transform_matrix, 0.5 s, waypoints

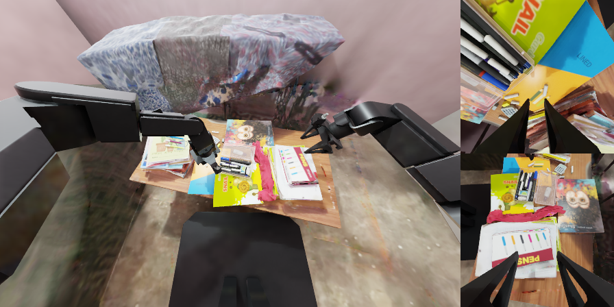R 497 -239 168, 3 58 -81, 100 -6 0, 63. L 488 145 65, 11 5 -99, -57 82 -3, 25. Base. Camera 217 23 572, 51 4 -86, 2 -100 -4
right matrix: 0.046 0.998 0.034 0.497 0.812 -0.057 0.580 -0.239 0.581 0.001 -0.814 0.168; gripper: 0.063
left matrix: -0.816 -0.567 0.114 0.488 -0.565 0.824 0.048 0.145 -0.121 -0.026 -0.992 0.065; gripper: 0.025
base: 0.000 0.000 0.000

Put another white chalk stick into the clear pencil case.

right matrix: 0.040 0.999 0.037 0.497 0.808 -0.054 0.587 -0.238 0.588 0.006 -0.809 0.168
left matrix: -0.889 -0.438 0.132 0.488 -0.438 0.899 0.031 0.158 -0.132 -0.030 -0.991 0.049; gripper: 0.026
